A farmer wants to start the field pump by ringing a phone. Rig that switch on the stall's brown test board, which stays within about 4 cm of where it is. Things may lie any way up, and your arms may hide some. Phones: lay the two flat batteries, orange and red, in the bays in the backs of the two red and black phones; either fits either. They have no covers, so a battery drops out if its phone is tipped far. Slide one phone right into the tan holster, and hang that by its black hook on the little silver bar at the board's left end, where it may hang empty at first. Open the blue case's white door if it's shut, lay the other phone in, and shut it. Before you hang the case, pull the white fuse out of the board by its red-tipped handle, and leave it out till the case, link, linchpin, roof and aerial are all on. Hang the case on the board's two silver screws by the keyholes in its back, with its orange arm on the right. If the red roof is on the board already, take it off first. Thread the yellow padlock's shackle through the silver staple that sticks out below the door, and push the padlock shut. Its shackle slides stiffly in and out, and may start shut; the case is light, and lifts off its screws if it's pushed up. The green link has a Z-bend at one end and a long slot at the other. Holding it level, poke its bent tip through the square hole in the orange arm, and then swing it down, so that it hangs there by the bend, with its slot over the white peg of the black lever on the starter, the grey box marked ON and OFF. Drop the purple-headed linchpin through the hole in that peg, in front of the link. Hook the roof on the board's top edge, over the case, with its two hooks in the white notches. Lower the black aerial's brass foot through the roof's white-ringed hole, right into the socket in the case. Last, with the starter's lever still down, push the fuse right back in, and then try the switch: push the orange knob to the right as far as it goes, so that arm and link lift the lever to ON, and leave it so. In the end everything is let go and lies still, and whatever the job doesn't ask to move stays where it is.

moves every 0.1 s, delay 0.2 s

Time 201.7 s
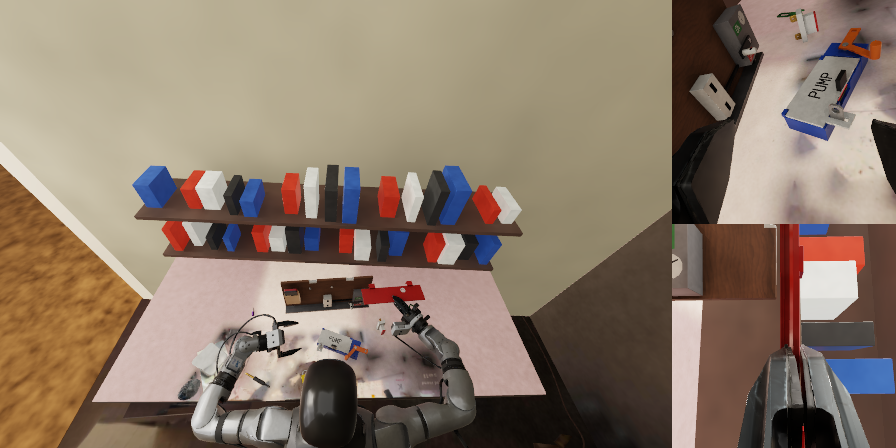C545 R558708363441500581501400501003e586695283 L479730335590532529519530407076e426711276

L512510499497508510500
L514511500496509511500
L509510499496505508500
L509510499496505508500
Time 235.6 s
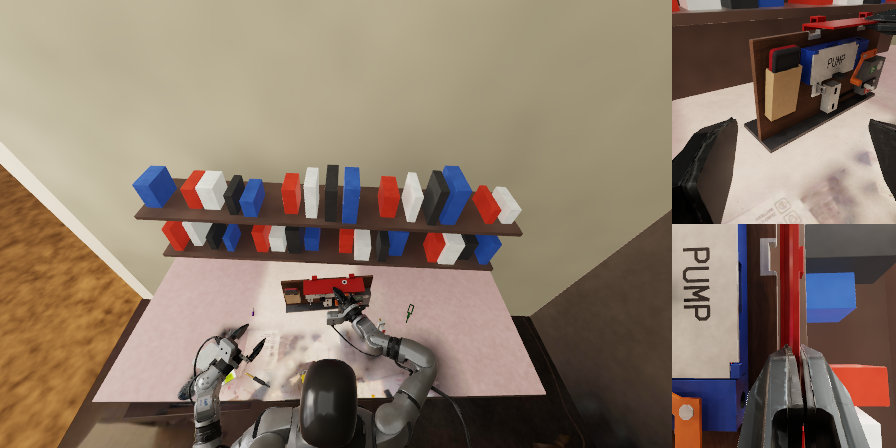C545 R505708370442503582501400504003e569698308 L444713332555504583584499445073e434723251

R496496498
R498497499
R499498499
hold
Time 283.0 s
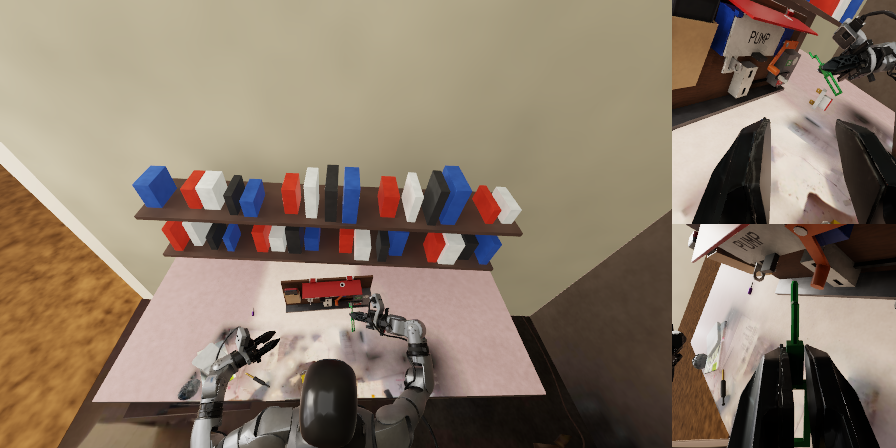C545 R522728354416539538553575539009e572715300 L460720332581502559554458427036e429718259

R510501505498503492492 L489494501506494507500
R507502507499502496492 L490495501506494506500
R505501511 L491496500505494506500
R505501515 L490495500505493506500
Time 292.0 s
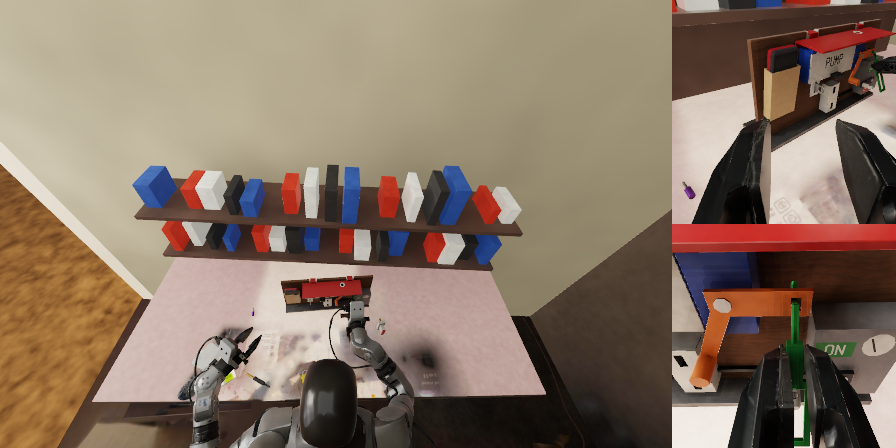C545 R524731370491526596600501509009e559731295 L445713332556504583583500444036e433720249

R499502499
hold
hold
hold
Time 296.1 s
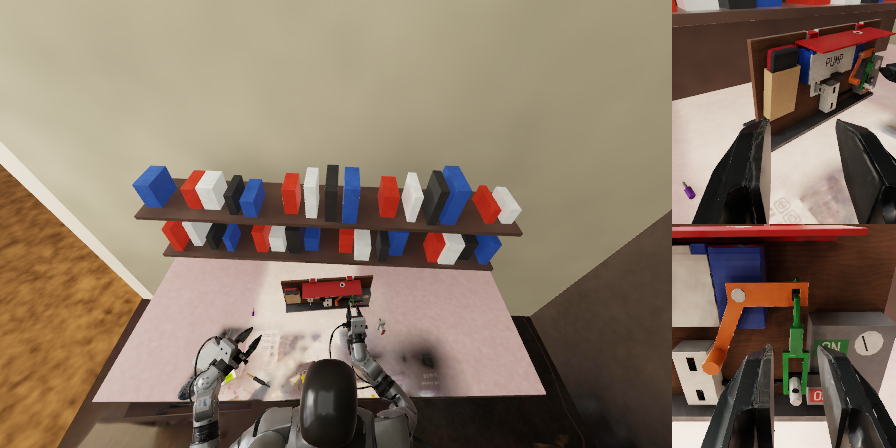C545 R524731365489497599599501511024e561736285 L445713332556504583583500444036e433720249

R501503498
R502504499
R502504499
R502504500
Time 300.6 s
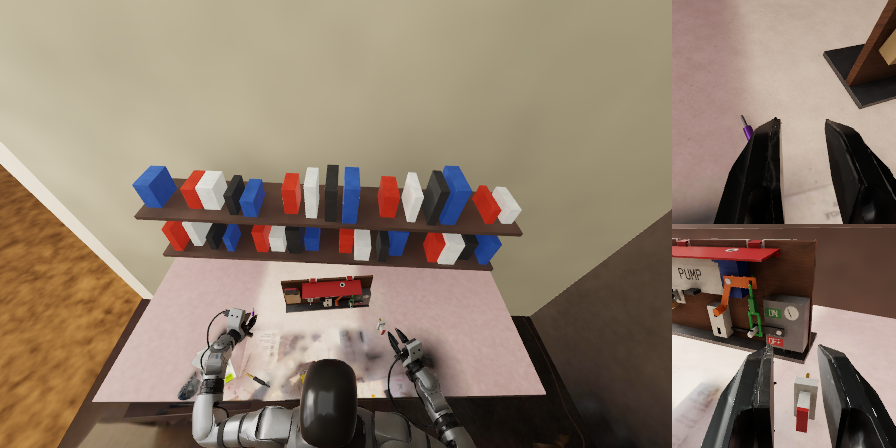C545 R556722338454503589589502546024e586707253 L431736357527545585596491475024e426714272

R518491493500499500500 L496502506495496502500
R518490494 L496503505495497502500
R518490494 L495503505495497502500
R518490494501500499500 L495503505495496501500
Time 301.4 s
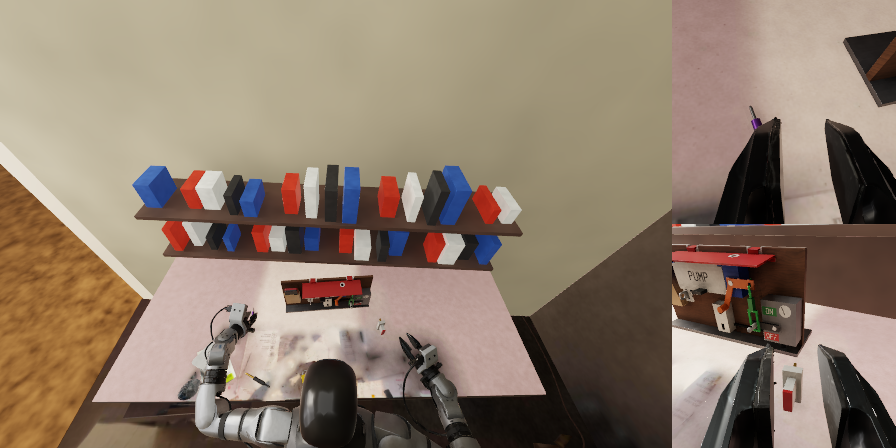C545 R564718332451504587587502549024e585701248 L430740360519556581598491483024e427713278

R518491494 L496501503496496502500
R517491495501501500500 L496500503496497501500
R516492495 L496500503497497501500
R515493496500501500500 L496500502497497501500
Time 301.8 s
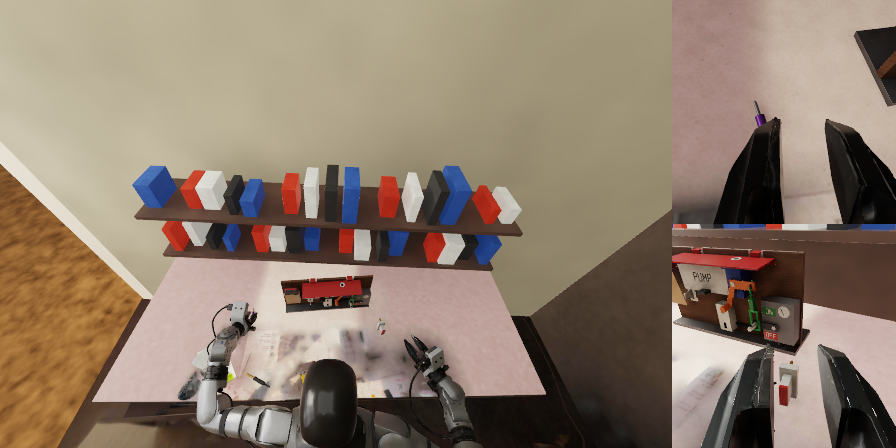C545 R568716330449504586586501551024e585699246 L430741360516559579599491487024e427712280

R514495496 L497499502498497501500
R514495496 L498499503498498501500
R513495497 L498498503498498501500
R511497498 L497501503496497501500
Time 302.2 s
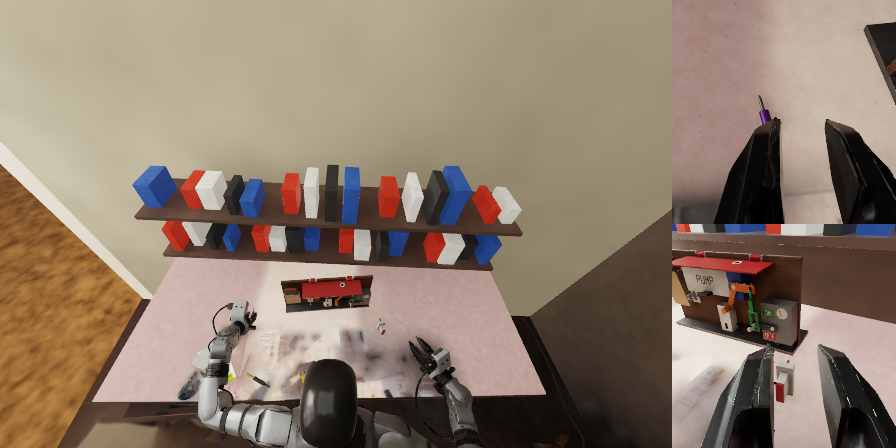C545 R571714328448504585586501552024e584698245 L429742361513562577599491490024e427712282

R509498500 L496502503495495502500
R507499500 L495503502495495502500
R507499500 L496504501495495501500
R507499500 L496503502495495501500
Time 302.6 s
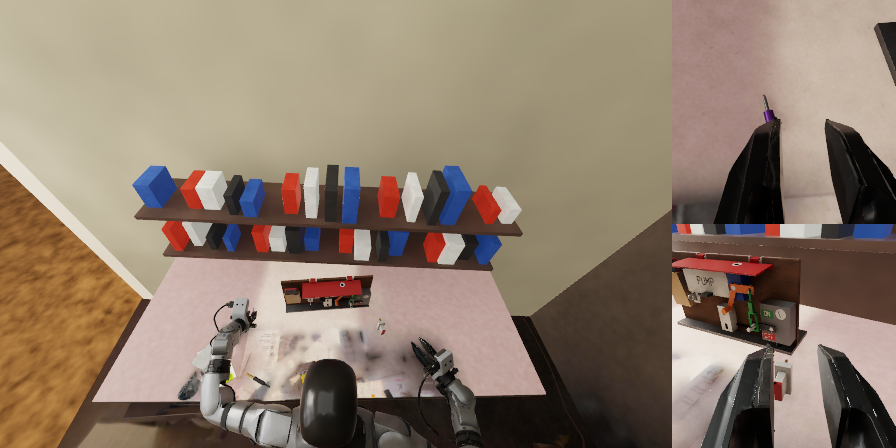C545 R572713327448504585586501552024e584698245 L428742362509566574600492494024e428712284

R507499500 L497502503495496501500
R505499500 L496502501495496502500
R503500500 L495503501496496503500
L495502501496495503500
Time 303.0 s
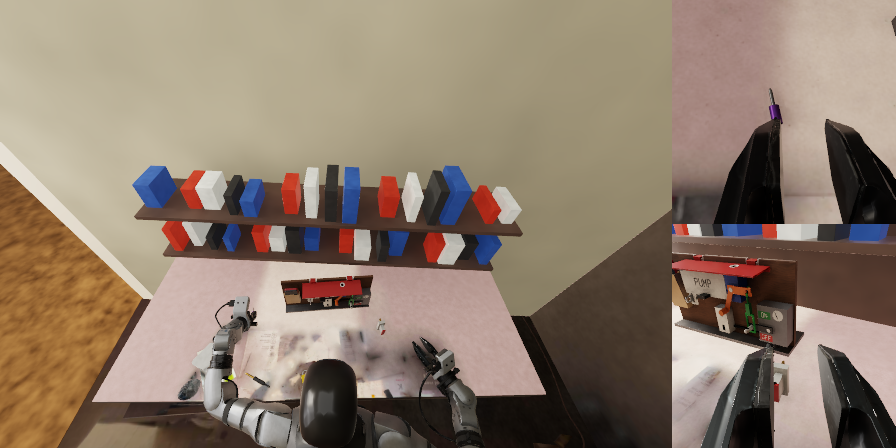C545 R573713328449504586586501551024e584698245 L427744362505571571600493500024e429712287

L495501503496496503500
L495501502496496503500
L495502502496496503500
L494502501496495503500
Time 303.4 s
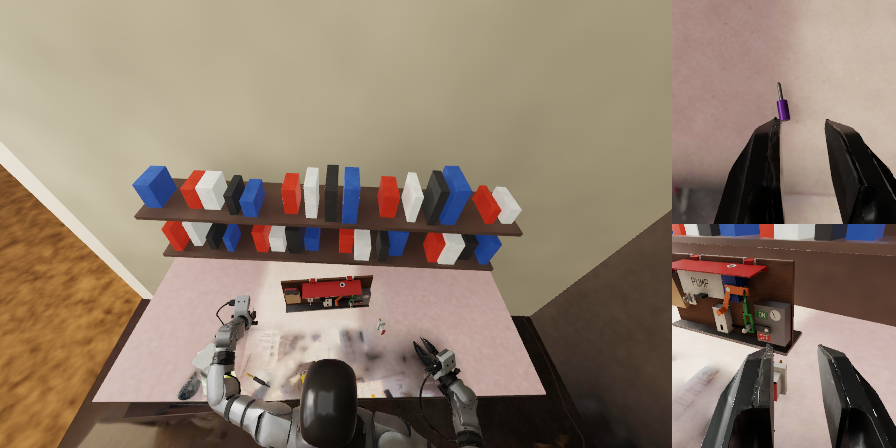C545 R573713328450504586586501550024e584698244 L426746362500575567600496505024e430712290

L495500502498497503500
L496498501
L498496502
L498496502
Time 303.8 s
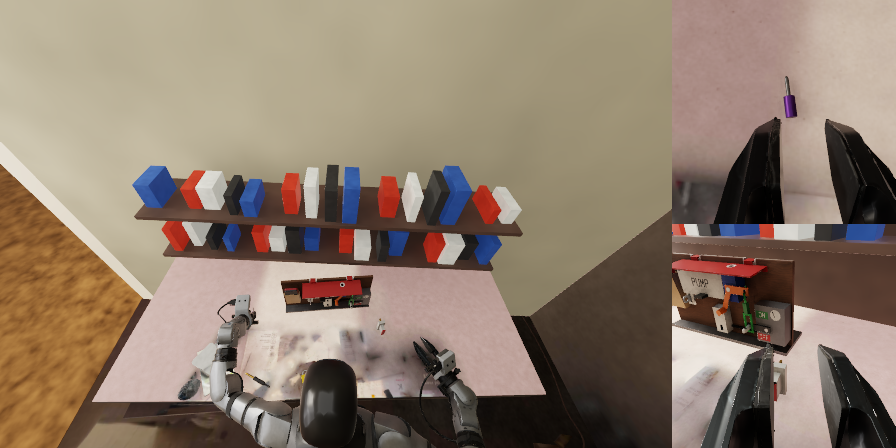C545 R573713328450504586586501550024e584698244 L425747362496577564600498509024e431712292

L498496502
L499495503
L499496503
L499498501
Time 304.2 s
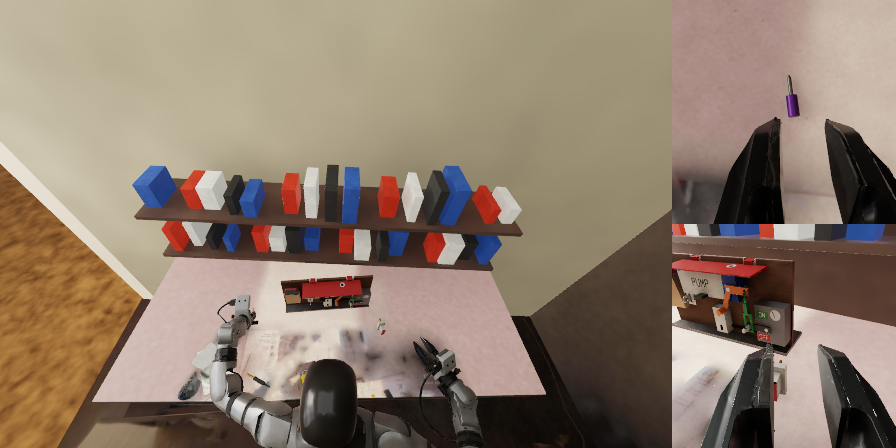C545 R573713328450504586586501550024e584698244 L425747362495577564600499509024e431712292

hold
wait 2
L499504501500498500500
L498508503500496500500
L498511504500495499500
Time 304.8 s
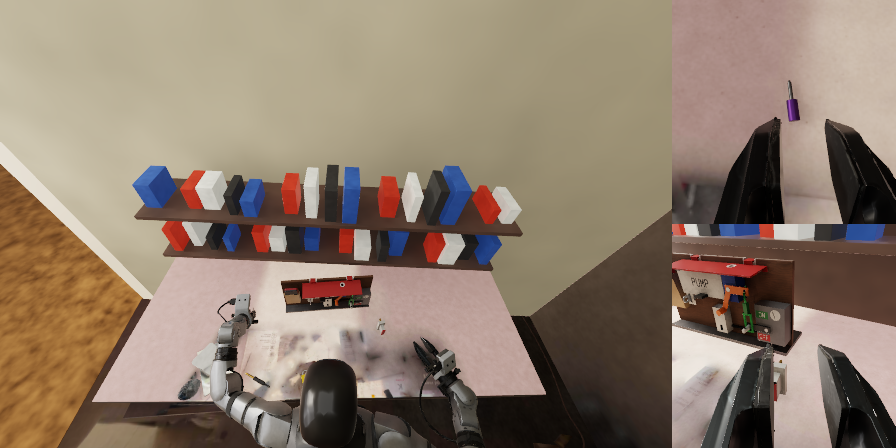C545 R573713328450504586586501550024e584698244 L425747363495577564600499509024e431712292

L498510504500495499500
L498508504501495500500
L498507504501496500500
L499506504501497500500
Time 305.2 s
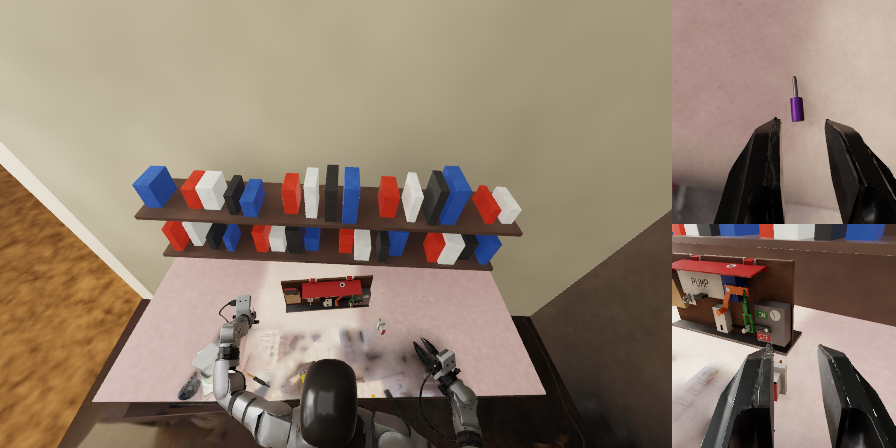C545 R573713328450504586587501550024e584698244 L425750364492578563599499514024e432714293

L498507502500497500500
L499507503500497500500
L500505503
L500504503
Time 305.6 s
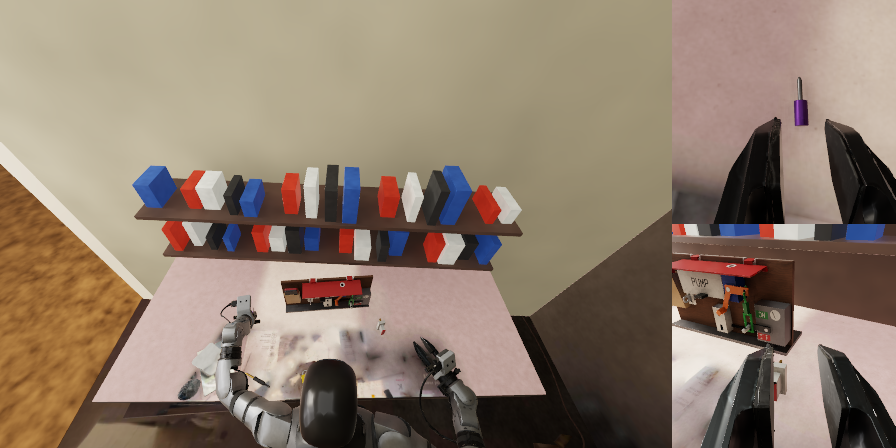C545 R573713328450504586586501550024e584698244 L424753364489577562598499519024e433715294

L501503503
L501504503
L502505503
L502505503
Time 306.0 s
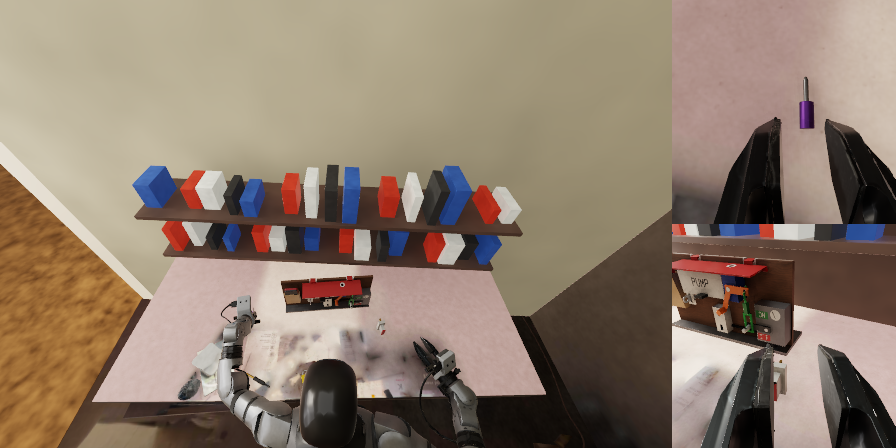C545 R573713328450504586587501550024e584698244 L423754365487577562598500521024e434716295

L502505503
L502505503
L502505504
L502505504
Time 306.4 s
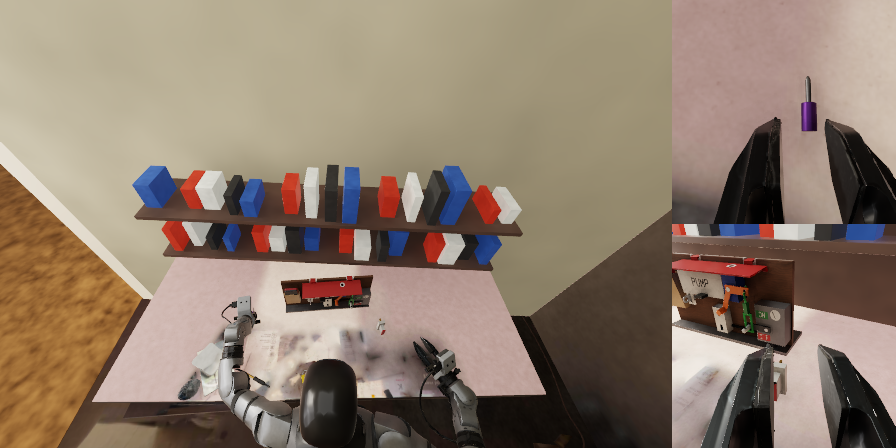C545 R573713328450504586587501550024e584698244 L423756365487577562598500521023e434716295

L502505504
L502504503501500500500
L502502502
L502502502
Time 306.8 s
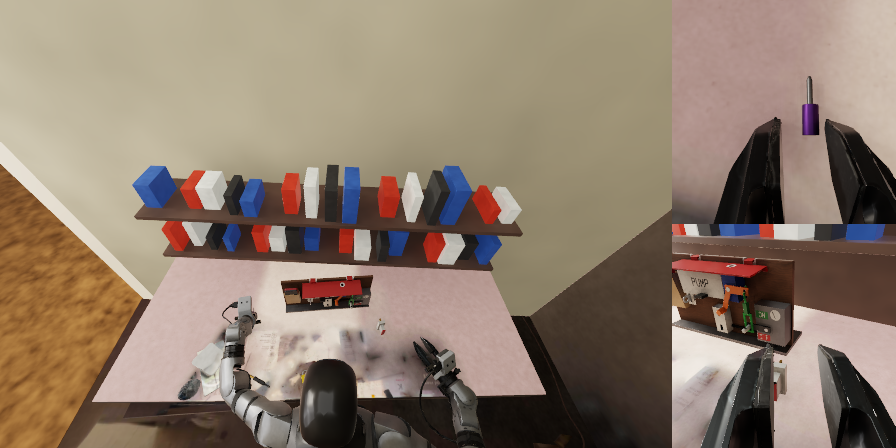C545 R573713328450504586587501550024e584698244 L423757366487577562598500521023e435717295

L503502501
L502502501
L502502500
L502502500
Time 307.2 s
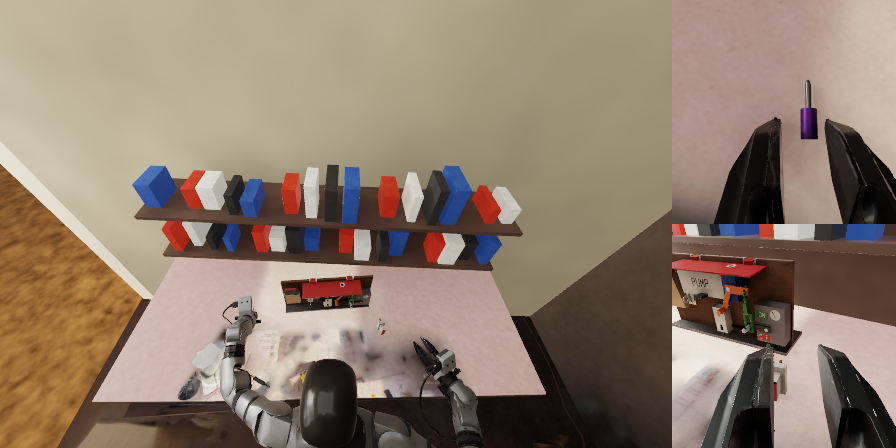C545 R573713328450504586587501550024e584698244 L423757366487577563598499521023e435717295

L502501500
L501502499
L502501499
L501501499
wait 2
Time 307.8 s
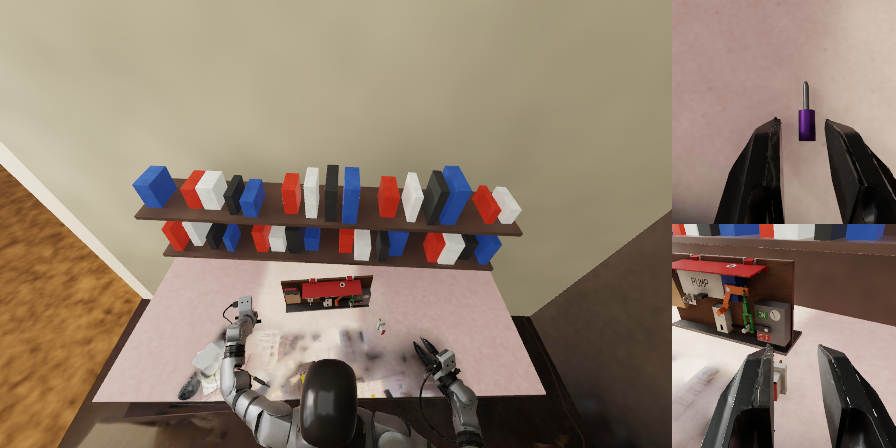C545 R573713328450504586587501550024e584698244 L423757367487576563598499521023e435717295

hold
L500501499499500500476
L500501499499500500476
L500501499500500500490
L500501499500500500492
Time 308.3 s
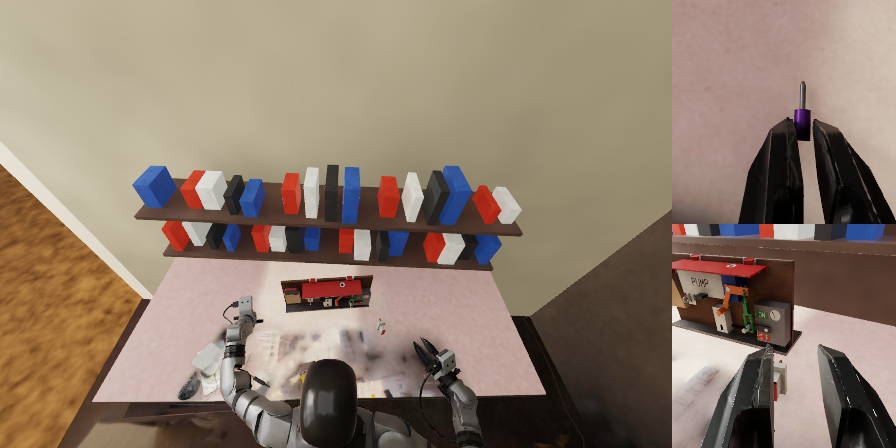C545 R573713328450504586587501550024e584698244 L424757367488576563598499520009e435717295

L499501500500499500492
L499501499499499500492
hold
hold
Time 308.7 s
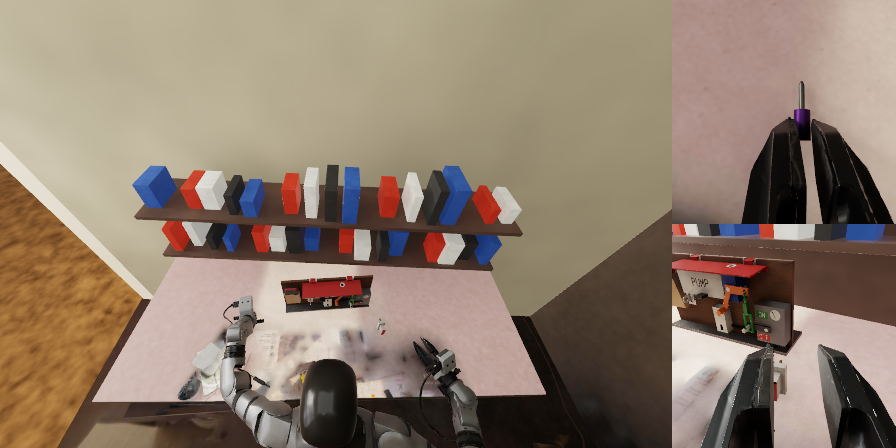C545 R573713328450504586587501550024e584698244 L424757367488576563598499520008e435717295

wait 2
L500495500
L500489500500500501492
L501483501
L501478504503502501492
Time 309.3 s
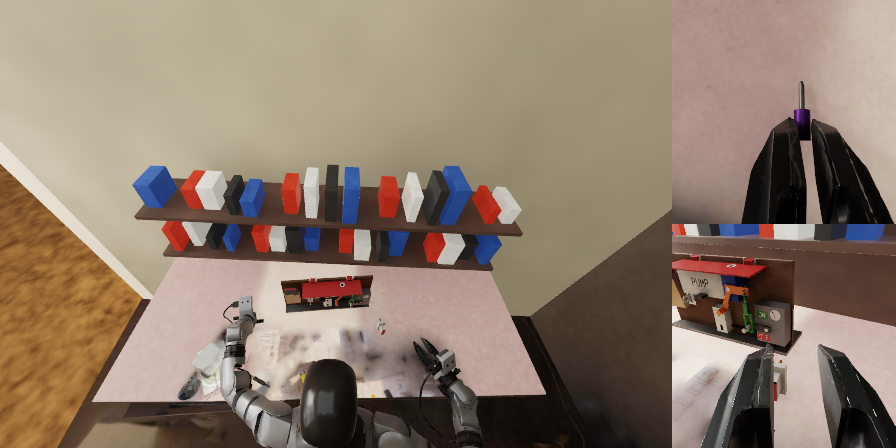C545 R573713328450504586587501550024e584698244 L424757366487577562598500521008e435717296

L501473507505502501492
L500472508506502501492
L502473511508504504492
L503473513510506507492
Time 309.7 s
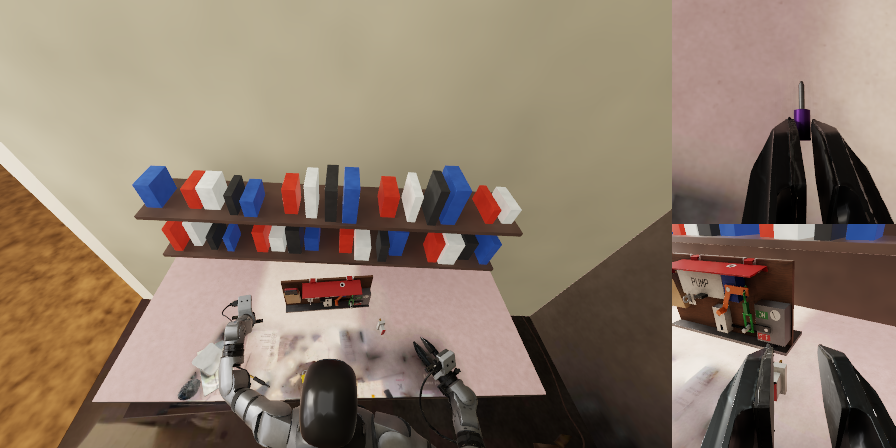C545 R573713328450504586587501550024e584698244 L423754365486579560598501520008e434716296

L504473515511508510492
L504473515512508511492
L504474515512509512492
L504475514512508512492
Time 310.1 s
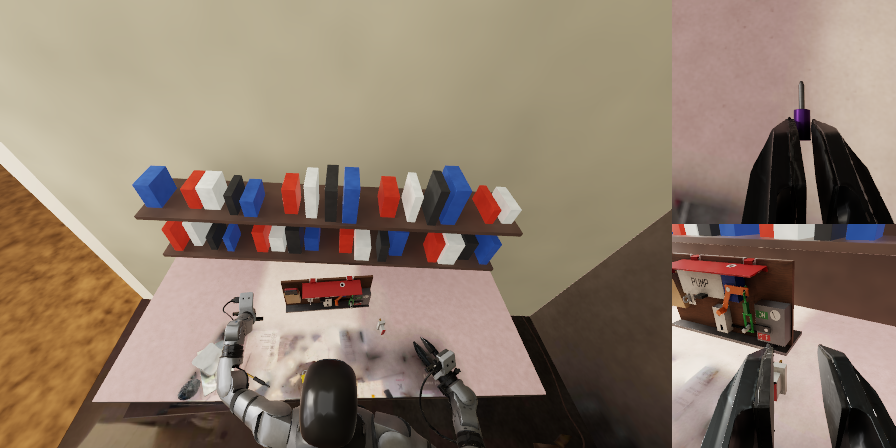C545 R573713328450504586587501550024e584698244 L425748367485573567599509513008e433715295

L504474514512509512492
L505474514513509512492
L504474514512509511492
L505474514512509511492
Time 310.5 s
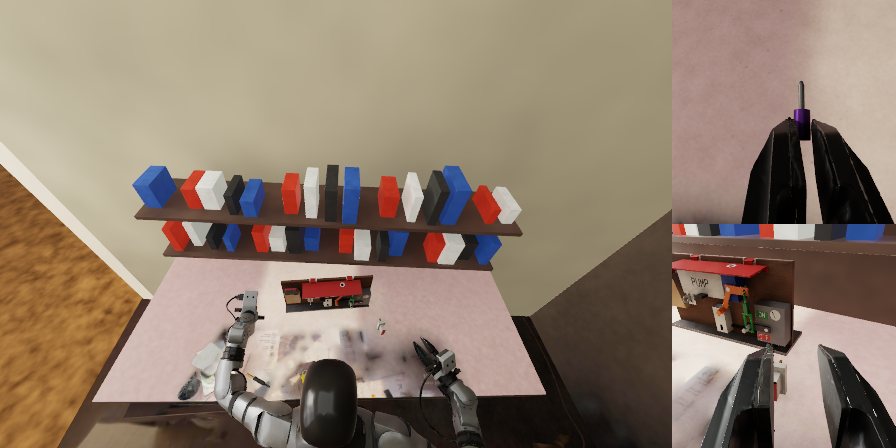C545 R573713328450504586587501550024e584698244 L426743370482564575598520506008e432714293

L505473514512509512492
L506474514512509512492
L507473513512509512492
L507473511512510512492
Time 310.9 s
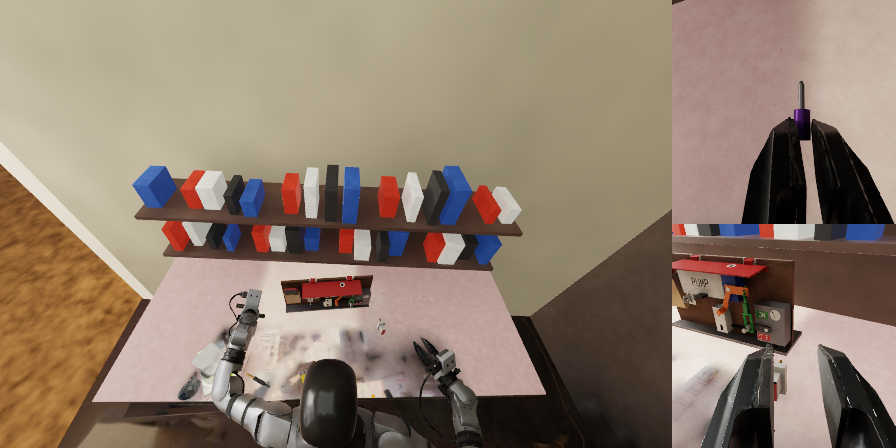C545 R573713328450504586587501550024e584698244 L427739373483555582595530500008e431714291

L508473510511510511492
L510473509510509511492
L512473507510509511492
L512473505509509511492
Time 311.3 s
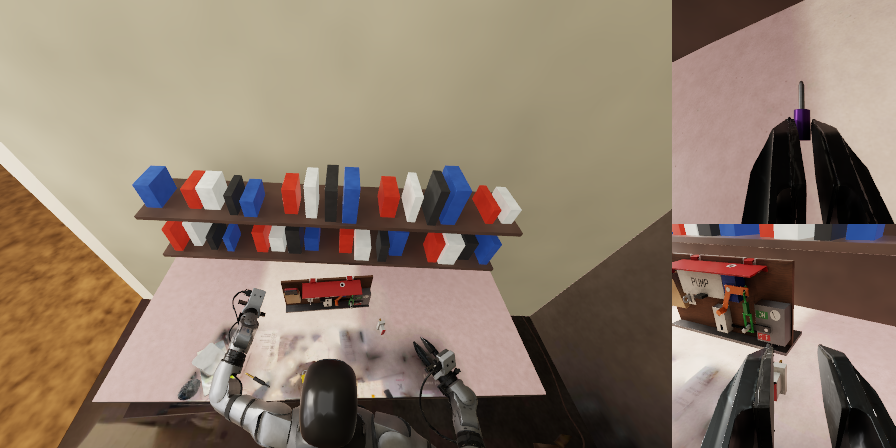C545 R573713328450504586587501550024e584698244 L429733375484544588590544494008e430713290

L511475504508508509492
L512476504508508508492
L513476502507508509492
L514475502507508510492
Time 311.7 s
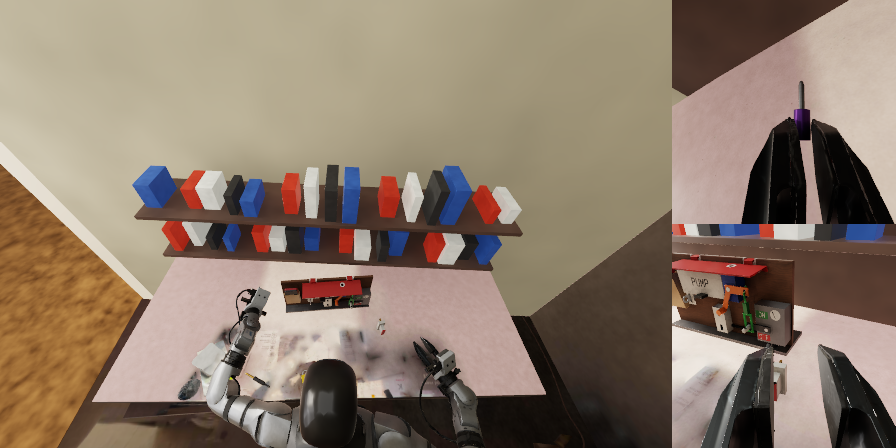C545 R573713328450504586587501550024e584698244 L433728376487538592584553490008e429711289

L515475501507508509492
L512479502506506507492
L511478501507506507492
L512477501507506508492
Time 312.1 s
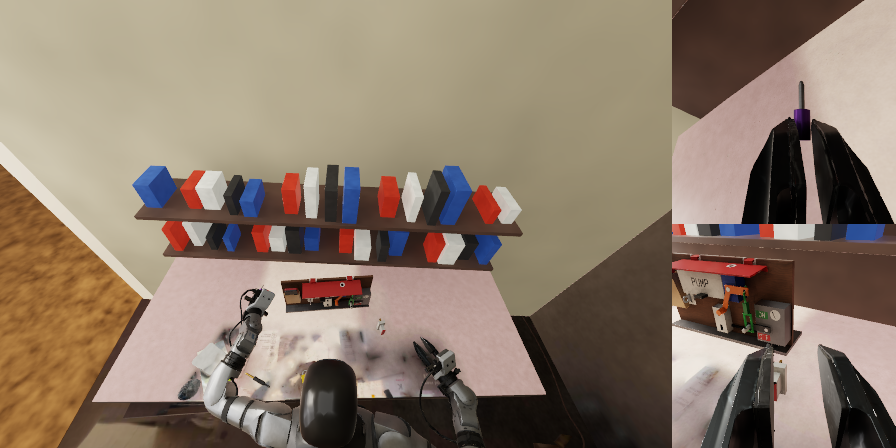C545 R573713328450504586587501550024e584698244 L436724375490533594578561486008e429710288

L513474501508507509492
L514475501507508509492
L512477501506507507492
L513478501506507507492
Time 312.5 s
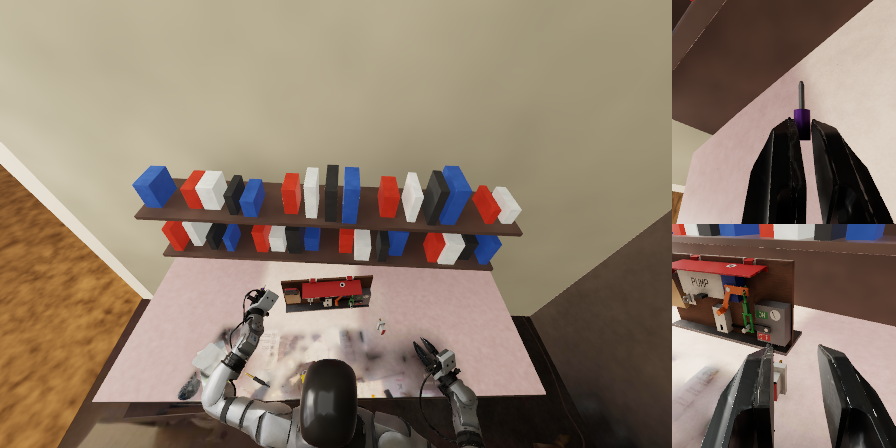C545 R573713328450504586587501550024e584698244 L439720374493529596571568485008e428708287

L515478500506507508492
L516476500507508509492
L517476499507508509492
L514479500506507507492
